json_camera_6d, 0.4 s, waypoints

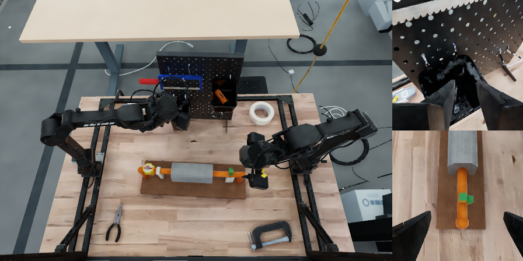R 172 124 823, -46 36 81, 6 -90 44, 79. L -77 -89 935, 43 -33 84, 85 46 -26, 23. Camera 1029, -3 -45 -89
{"right": {"position": [0.172, 0.124, 0.823], "rotation": [-0.885, -0.252, -0.391, 0.062, -0.897, 0.438], "gripper": 0.079}, "left": {"position": [-0.077, -0.089, 0.935], "rotation": [0.297, -0.825, -0.482, 0.851, 0.457, -0.259], "gripper": 0.023}}

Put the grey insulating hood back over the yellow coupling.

{"right": {"position": [0.172, 0.125, 0.823], "rotation": [-0.887, -0.251, -0.386, 0.063, -0.896, 0.439], "gripper": 0.080}, "left": {"position": [-0.078, -0.089, 0.937], "rotation": [0.302, -0.825, -0.477, 0.852, 0.458, -0.252], "gripper": 0.024}}
